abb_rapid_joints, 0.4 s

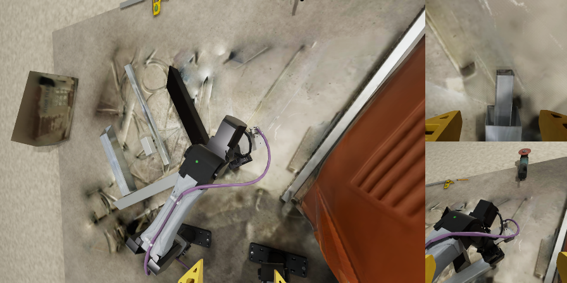R joints 16 68 111 -70 7 15, 267 -126 468, 89 12 -44, 4 -98 -18, 93. L joints -27 127 116 -70 5 32, 411 -45 104, 10 -14 -99, -86 -51 -1, 55. Camera 457 -170 696, -6 36 -93, 5 -93 -36
T_ROB_R: MoveAbsJ [15.9,68.0,111.1,-69.6,7.2,15.1], vmax, fine, tool0;
T_ROB_R: g_MoveTo 93.0;
T_ROB_L: MoveAbsJ [-26.7,127.3,116.2,-70.0,4.8,32.1], vmax, fine, tool0;
T_ROB_L: g_MoveTo 55.1;

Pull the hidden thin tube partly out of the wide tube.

T_ROB_L: MoveAbsJ [-26.9,128.7,117.3,-72.7,4.4,33.0], vmax, fine, tool0;
T_ROB_L: g_MoveTo 56.3;
